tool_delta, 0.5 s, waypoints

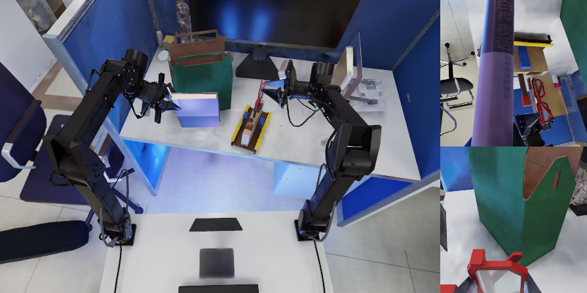R 169 641 614, -89 27 37, 39 0 92, 35. L -123 627 518, 71 69 13, 0 -19 98, 19. Camera 858, 1 86 50, 100 -1 0

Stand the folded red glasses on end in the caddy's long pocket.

R481500505500496501465 L500500500500500500481
